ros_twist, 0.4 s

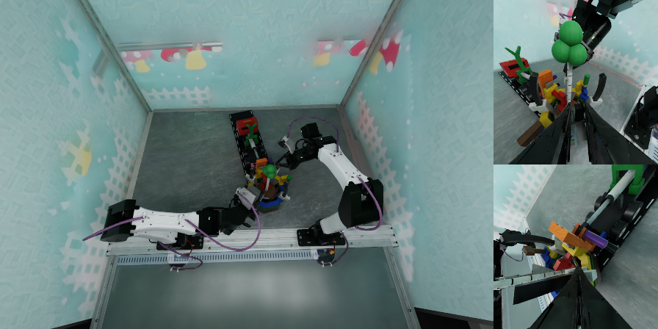R 284 -131 162, 7 72 -69, 68 -54 -49, 0. L 131 -38 209, 71 -66 -25, -66 -75 10, 18. Camera -148 6 953, 48 0 -88, -2 -100 -1

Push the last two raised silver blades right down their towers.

right_twist: {linear: {x: 0.001, y: 0.000, z: -0.004}, angular: {x: 0.01, y: 0.01, z: 0.00}}
right_gripper: {position: 0.000}
left_twist: {linear: {x: -0.001, y: -0.002, z: 0.002}, angular: {x: -0.09, y: -0.01, z: 0.02}}
left_gripper: {position: 0.019}
